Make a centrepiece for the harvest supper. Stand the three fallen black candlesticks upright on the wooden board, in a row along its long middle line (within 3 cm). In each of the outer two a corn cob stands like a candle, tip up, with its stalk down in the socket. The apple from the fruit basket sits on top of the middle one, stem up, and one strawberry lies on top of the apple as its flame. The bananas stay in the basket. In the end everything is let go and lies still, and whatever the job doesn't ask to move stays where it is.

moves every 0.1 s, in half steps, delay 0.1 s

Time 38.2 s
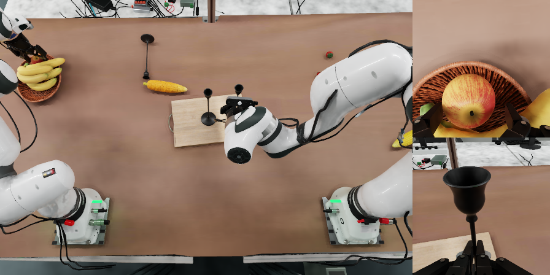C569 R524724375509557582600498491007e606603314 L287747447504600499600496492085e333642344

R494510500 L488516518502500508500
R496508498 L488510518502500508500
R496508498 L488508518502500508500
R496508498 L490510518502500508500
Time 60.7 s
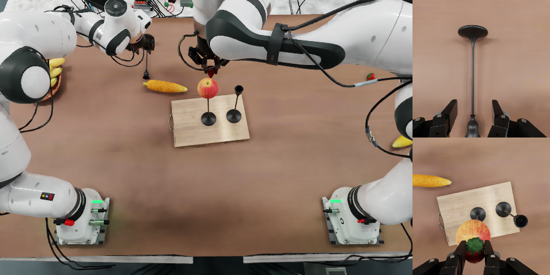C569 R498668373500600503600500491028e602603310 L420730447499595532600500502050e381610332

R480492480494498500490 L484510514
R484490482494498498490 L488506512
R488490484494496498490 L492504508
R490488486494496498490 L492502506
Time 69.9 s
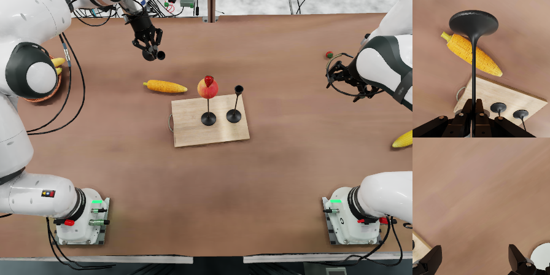C569 R607683357498600497581500442089e627595242 L442705418525588461585499552008e380617338

R588532489506510496500 L516474436484488494493
R590532489506510496500 L516474434484488492493
R594534487506512496500 L518472432484486492493
R604538487506514496500 L522472426482484490493
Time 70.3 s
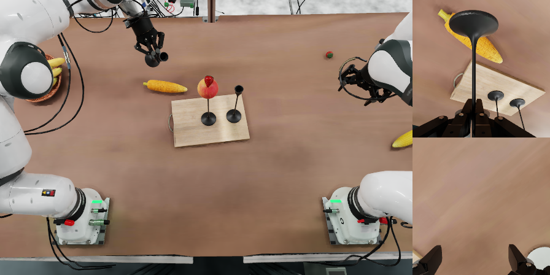C569 R617687356498600497579500438089e627595240 L445704412531584456583499556008e379616337

R586532487506510496500 L514476438486488492493
R588532485506510496500 L516478436486486492493
R590532485506512496500 L520480436486486492493
R600536485506514494500 L524480432484484490493
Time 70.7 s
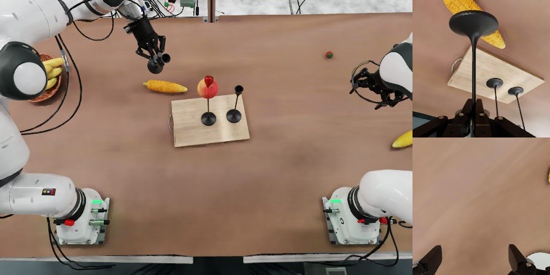C569 R630692355498600497575499433089e625596240 L449701405538578451580499561008e378613334

R584530485506510496500 L518484444488486492493
R584532485506510496500 L518486442488484492493
R588534485506510496500 L520486440488484492493
R598540485504512496500 L524486434486482490493
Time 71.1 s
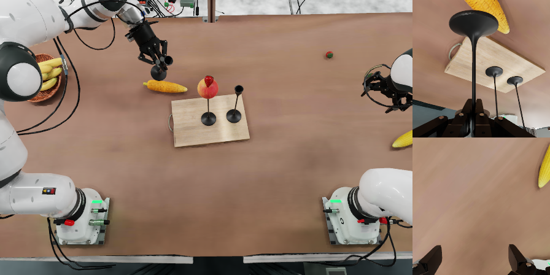C569 R641695353498600498571500429089e624596240 L453701398545572447577500564008e377610332

R582536485504510496500 L518486444490484492493
R584538487502510496500 L518488442490484492493
R586542489502512496500 L520490440490484490493
R598546489500512496500 L522490436488484488493
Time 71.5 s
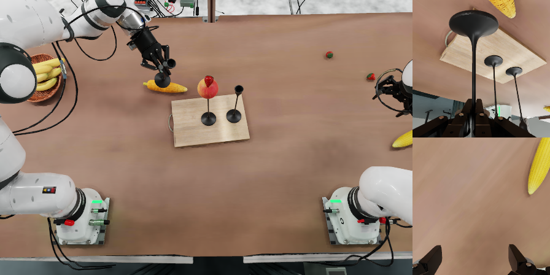C569 R653698352499600500567501425089e623595241 L457700392552566446572500569008e376608330

R582542489500510496500 L516492444492486492493
R584544489498510496500 L516496444492486490493
R588544489498512496500 L518496442492486488493
R598546489498512496500 L520498436492486486493
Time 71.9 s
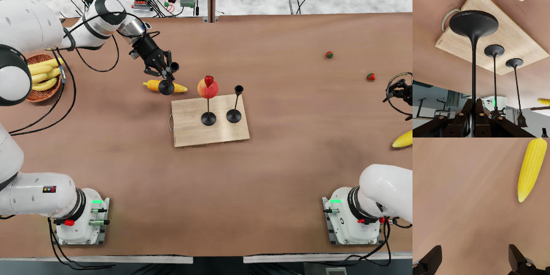C569 R664703350499600501562501422089e624594245 L461700386558560445568502573008e375606327

R582540489498510498500 L512498446494488488493
R584540491498510498500 L512502446494488488493
R590540493498510496500 L514502444494486488493
R600544493498512496500 L518506440492484486493
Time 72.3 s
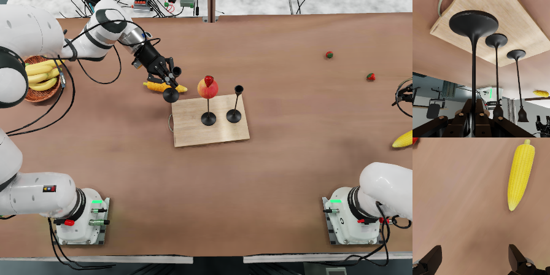C569 R674708349499600501558502418089e625591251 L464701379565552445564502577008e375604325

R584538493498510496500 L514504448496488488493
R586542491498510496500 L512512448496488488493
R590544491498510496500 L512516450494486488493
R600550489498510496500 L514520448492484486493
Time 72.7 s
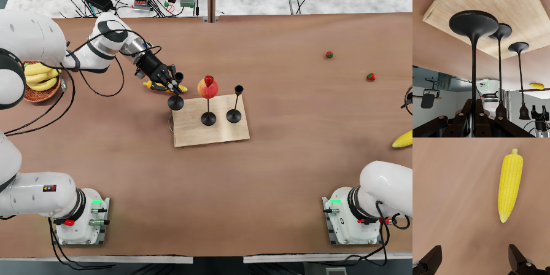C569 R685712348499600502553502415089e629589258 L468703373571545446560501580008e374603324

R584542489496508496500 L508516454496486488493
R586548489496510496500 L506526462496488488493
R586552491496510496500 L504532468494486486493
R590554489496510496500 L504538472494486484493
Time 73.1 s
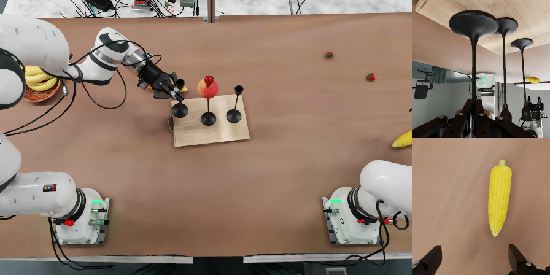C569 R696717347499600502548502413089e633588266 L470707368577538448556501583008e374604325

R578548489496508498500 L504536478494488486493
R570546492498508498500 L502536484494490488493
R560542496498508500500 L502530490496490490493
R550540498500508500500 L502524494498490492493
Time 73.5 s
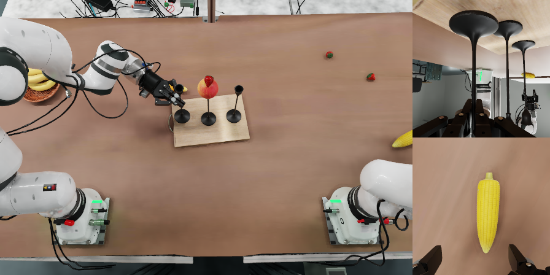C569 R705722345500600500545500411089e638588274 L471712366581532450552501585008e373605327

R544536498500508500500 L502520492498492492493
R538532498500508500500 L502516492498494494493
R532526498502506500500 L500512490498494494493
R530524498 L500510492500494494493
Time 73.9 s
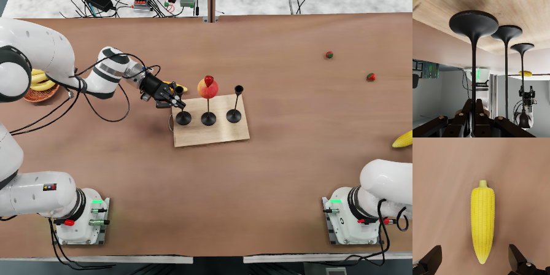C569 R711727345500600499542499409089e642589280 L471716366583528452550501587008e373608330

R528522496 L500508494500494494493
R526522496502506500500 L500510492500494496493
R526522496 L500510492500494496493
R522518496 L500508492500494496493
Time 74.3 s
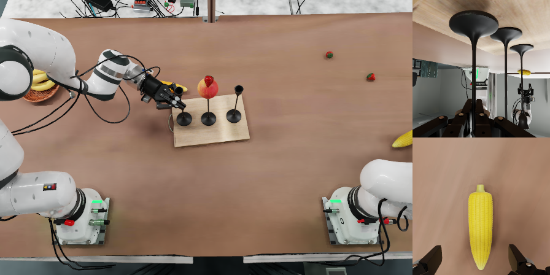C569 R713729345500600500541500409089e644589283 L471717366584527452549501587008e372609331

R518516498 L500504492
R514512498 L498502492
R512512498 L498500492
R510510498 L498498492
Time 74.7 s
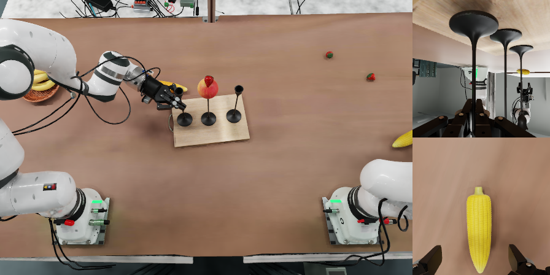C569 R715730345500600499540500409089e645590284 L471718366585526453548501588008e372610332

R510510498 L498498490
R508510496 L498498492
R506508496 L498496494
R502504498 L498496496
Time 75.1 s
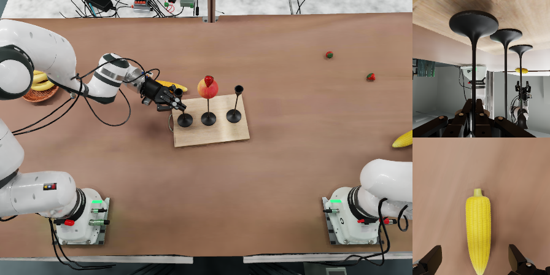C569 R716731344500600500540500408089e645590285 L471719365586525454547501588008e372610332

L498494498
L498494498
L498496498
hold
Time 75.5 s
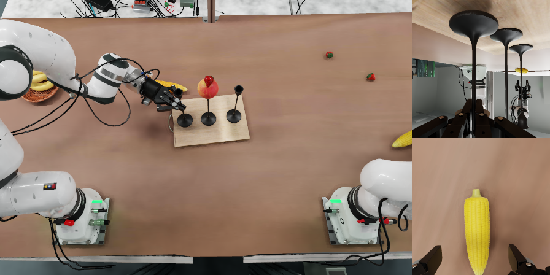C569 R716731344500600500539500408089e646590286 L471719365586525455547500588008e372610332

hold
hold
hold
hold
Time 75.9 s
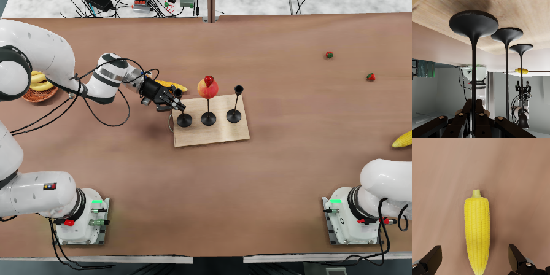C569 R716731344500600500539500408089e646590286 L471718365585525455547500588008e372609331

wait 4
R496528502 L502508504
R496558502500498498500 L502516506
R496570500 L502518506500502500493
R496592496 L502522504
R494604496 L502528504502502500493
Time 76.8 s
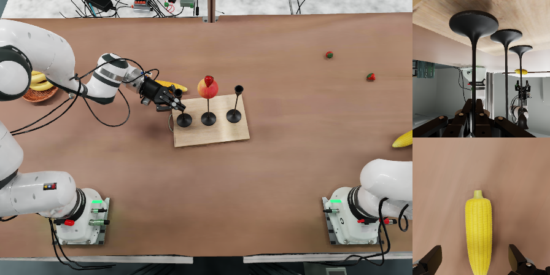C569 R716735345500600502540502408089e647591289 L471719365586526455546500589008e372609331

R496600496 L502530504
R498594494 L504530504
R500578494 L504528502
R502564494 L504526502
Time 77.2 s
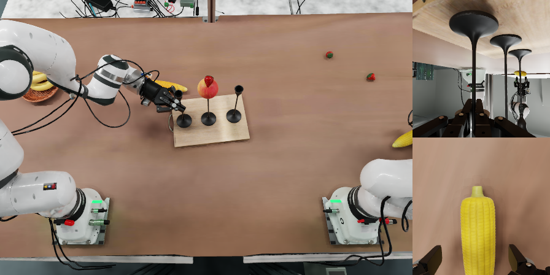C569 R715748345501600501540501408089e652595299 L470721365586527456546500589008e372610332

R506542496 L504522502
R508524498 L504518504
R508514498 L504514504
R508508500 L504514506
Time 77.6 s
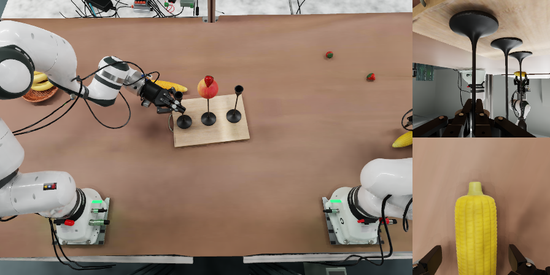C569 R714754344501600500540500408089e654597304 L470722365586527456546500589008e372611333

R506508498 L504512506
R504508498 L504512506
R504508498500500500460 L504512504502504498540
R502508498500500500460 L504510502502504500540
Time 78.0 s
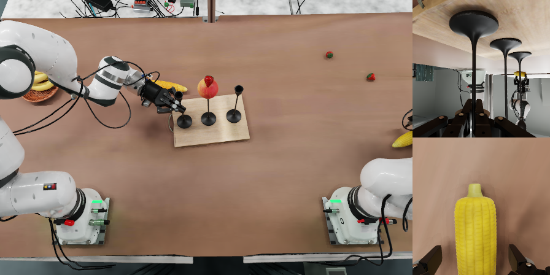C569 R715754344501600501540500408089e655597304 L471723365586527456546500589008e372611333

R502506500500500498460 L502508500502504500540
R502504500500500498460 L498504498500502500529
R500502500500500500460 L496502496500502502516
R498502500500500500460 L494502494
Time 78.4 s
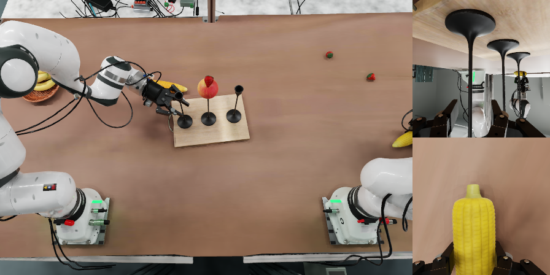C569 R715755344501600501540500408053e655598305 L472724366586526456546499589048e372612335

R498502500498500500460 L494500494
R498502500498500500460 L494500496
L496498496
L496498498
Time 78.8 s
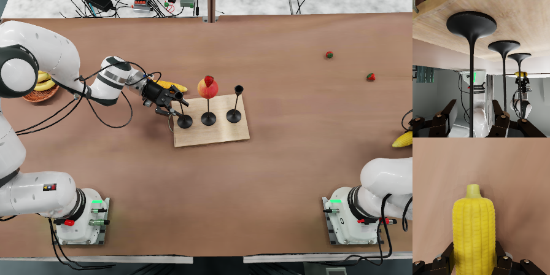C569 R715755344501600501540500408053e655598305 L471724366585527455547499588051e372613335

L498496498
L498496498
L498496498
R496472500 L486492504
R494444498 L472488512
R486416498496500508490 L462484518
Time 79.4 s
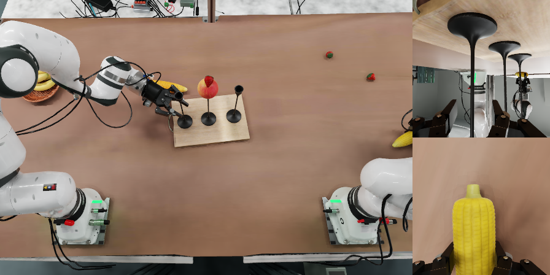C569 R715755344502600500541500409053e655598305 L471725366585527455547499588051e372613335

R478390502496502514490 L458478522
R472370502498504518490 L458476522
R476390500500504514490 L470480516
R464398498500504514490 L476482514500498504500
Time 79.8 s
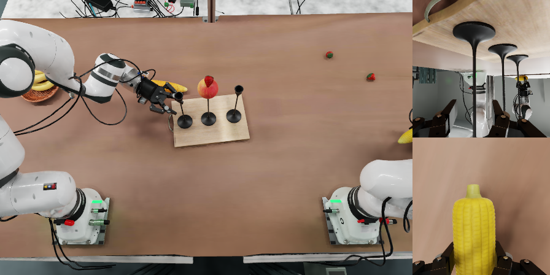C569 R714744345496600496542498409053e651594299 L465724369585527455547498588051e371612334

R450406496498502516490 L480484512502498508500
R438406496494502518490 L480484512504496512500
R452420498496502512490 L482486508502496510500
R444422500496502512490 L480488508504496512500
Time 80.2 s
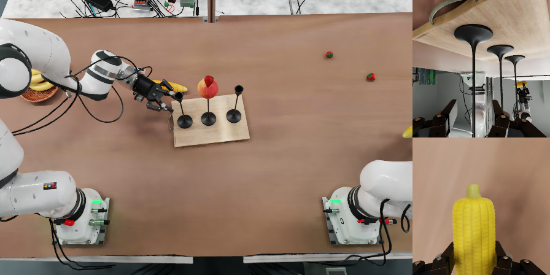C569 R708733346487599493541499409053e647591291 L462722371585530456547498588051e370610332

R434426500496502512490 L478494508504494514500
R420422501494502516490 L476496510506494516500
R436434500496502512490 L480498506504494514500
R432436502496502512490 L480496506504494516539
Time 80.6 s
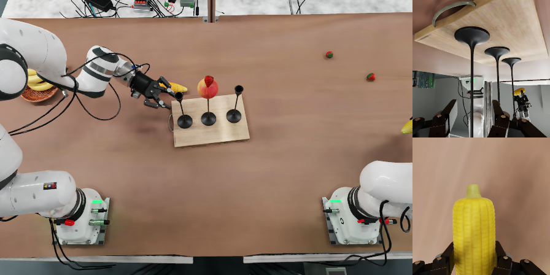C569 R699726347480597490541499409053e644590286 L460721373584534458546498589051e370608330

R424438502496502514490 L478496506504492516539
R410438505494502516490 L476498510506492518537
R426446506496504512490 L480498506506494516524
R420446511498504514490 L480498508506494516510
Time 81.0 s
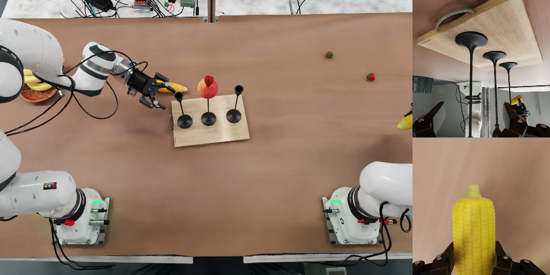C569 R690720347474595485542498409053e642589283 L458720375583540461544498590085e370605327

R412446511498506518490 L480498508504494516500
R402444511498506520490 L478498510504492518500
R422450509500506516490 L482498508504494516500
R420450509500504516490 L484498508504494516500
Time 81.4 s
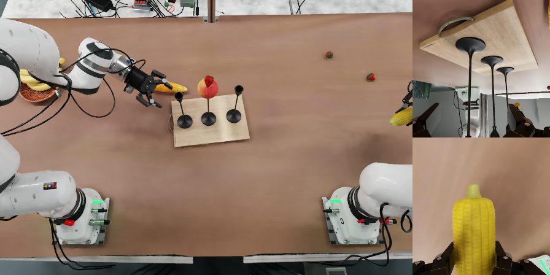C569 R678716349467593482542498409053e640589281 L455719377581546463542498591090e371603324

R412448509498504516490 L484498510506494516500
R402444509496504520490 L482500512506494518500
R420450509498504514490 L486500508504494516500
R420448509498506516490 L486500510504494516500
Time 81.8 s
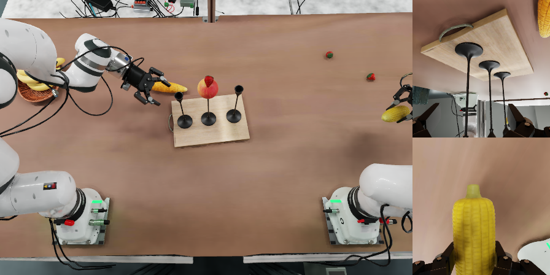C569 R667713351460589479542498409053e639588280 L453719379579551466541498591090e371601321

R414446509498506516490 L484500512504492518500
R402442509496506520490 L482500516506492518500
R422448507498504514490 L486500510504494516500
R420448507498504514490 L486498510504494516500
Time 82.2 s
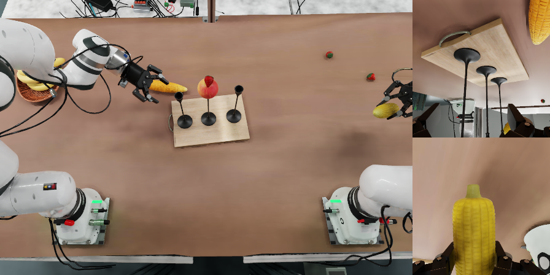C569 R656709352453585476542498409053e638588280 L451718382576557469539499592090e372600319

R416446507498504516490 L486500512504494516500
R404442507496506520490 L486500516506492518500
R422448505498506516490 L490500514504494514500
R422448507496504516490 L490498514504494514500
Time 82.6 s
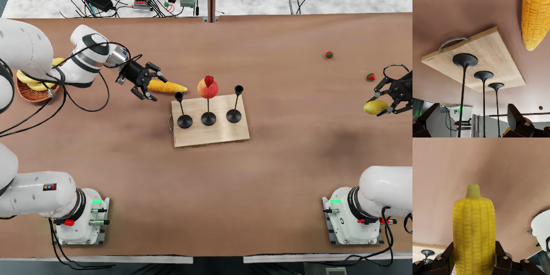C569 R645705354447580474542498409053e637588280 L449718384573562471537499593090e372599317

R416446507496504516490 L490498516504492516500
R404442509496504520490 L488498522506492518500
R424450506496504514490 L492498518504494514500
R422450505496504514490 L492496520504494514500
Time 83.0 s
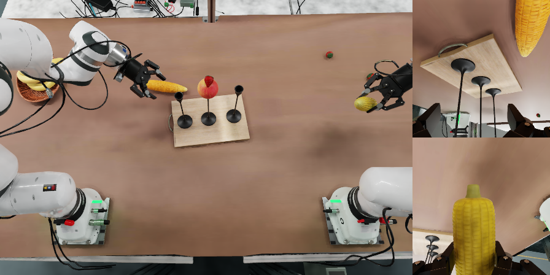C569 R633701355440575471542499409053e636588280 L448718387570567474536499593090e373598315

R418448507496504516490 L492498522504492514500
R408444509494506520490 L492498528504492516500
R426450504496504516490 L496498524504494514500
R426450504496504516490 L496498524504494514500
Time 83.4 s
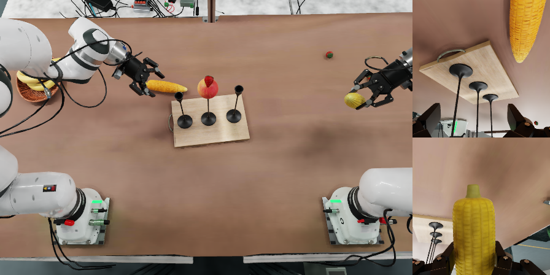C569 R622697357435570470541499409053e635588280 L446718389566571477534500594090e374597314

R420448507494504518490 L496498526504492514500
R408444509494504520490 L494498530504492516500
R428452508494502514490 L496498524504492512500
R426454508494502514490 L496498526504494512500
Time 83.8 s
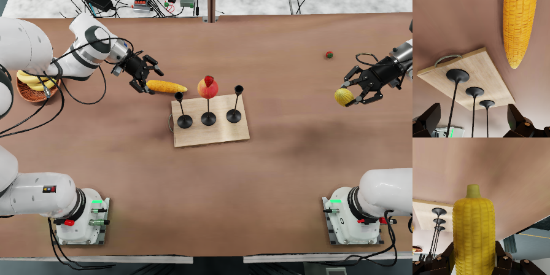C569 R611693358430563468541500409053e635588281 L445718392562576479532500595090e374597314

R422452511492504518490 L496502526504492514500
R410450513492504520490 L494502530504492516500
R430458510492502516490 L498502524504494512500
R428458510492502516490 L498502524504494512500
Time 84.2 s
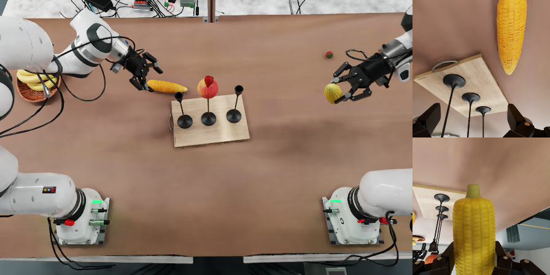C569 R599689359425557467541500409053e634588281 L444718395557580482530500595090e375597314

R422454513492502518490 L496506526504492514500
R412450515492502522490 L496508530504492516500
R432458510492502516490 L500506526504492512500
R430456510492502516490 L500508526504494512500
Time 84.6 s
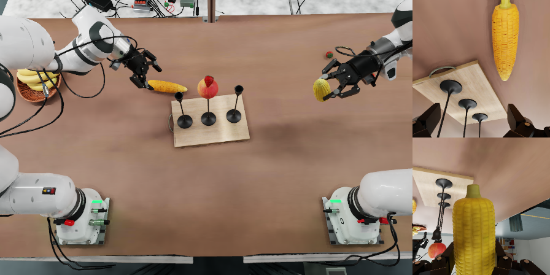C569 R588685361421550465540500409053e633588284 L443718398552584484529500596090e376597314

R424454512492502518490 L498512528504492512500
R412448515490502520490 L496514530504492514500
R430456512492502516490 L500512526502494512500
R428456512492500516490 L502516528502494512500
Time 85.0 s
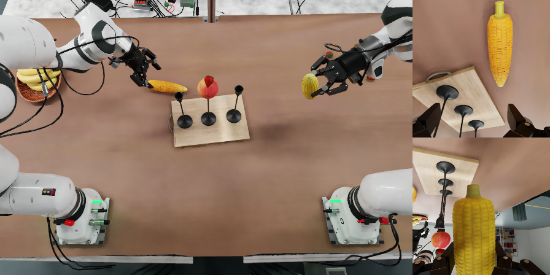C569 R577681362417543464540500408053e632589286 L441719400547587487527500596090e376597313

R424452514492502518490 L502520530502492512500
R414448515490502522490 L502524534502492514500
R432454512492500518490 L504524530502494510500
R430456512492500518490 L506524530502494510500
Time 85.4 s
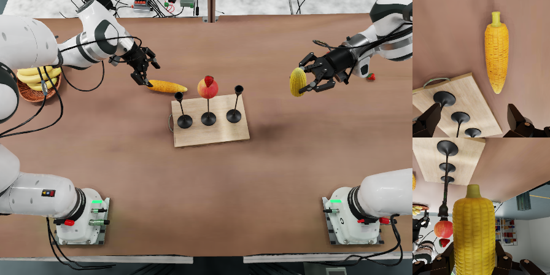C569 R566678364414535463540500408053e630589289 L440720402542590489525500597090e377597314

R426454514492502518490 L506526532502492512500
R414450517490502520490 L504528532502492514500
R432456512492500516490 L506524528502492510500
R428460512492500516490 L506526528502494510500
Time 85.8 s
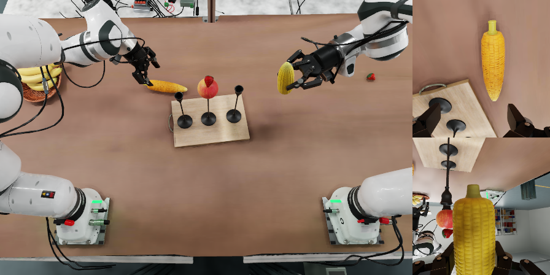C569 R555674365412527462540500408053e629590293 L439722405536593491523500597090e378598315

R424460516492502518490 L504530528504494512500
R412458519490502520490 L502532530504492514500
R432464514492502516490 L506528526502492510500
R428470516492500516490 L508528526502494510500
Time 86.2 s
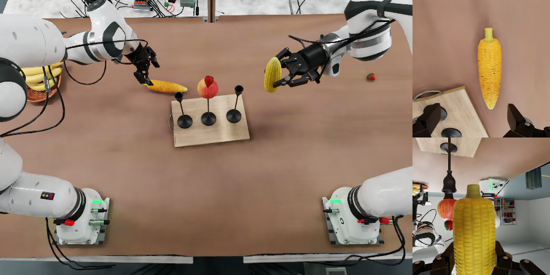C569 R543671366410518461540500408053e627591297 L438724407531595493521500598090e379599317

R424472520492502518490 L506528528502494510500
R420472523494502518490 L506530528502494512500
R428476520494502516490 L506528526502494510500
R438484520496502514490 L508528526502494510500
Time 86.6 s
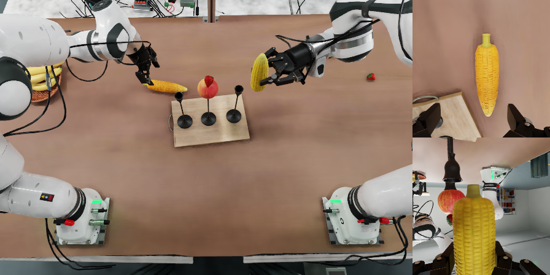C569 R533670367409510460541499409053e624593302 L438726408525597494520501598090e381600318

R450488520498504512490 L508526524502494508500
R458488518500504510490 L508524522502494508500
R464488516502504510490 L508522520502494506500
R470486516504504508490 L508520520502494506500
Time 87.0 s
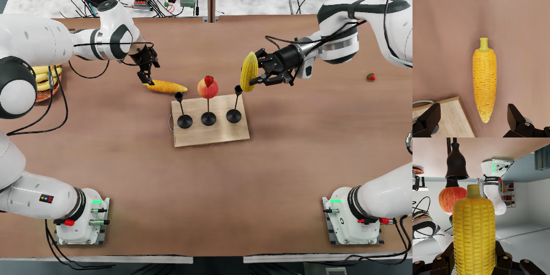C569 R525671368409505459541497409053e622596307 L437728410521598495519501598090e382601320

R474484514504504508490 L508520518502496504500
R476484514504504508490 L508520518502496504500
R476484514504504508490 L508520518502496504500
R476484514506504508490 L508520518502496504500
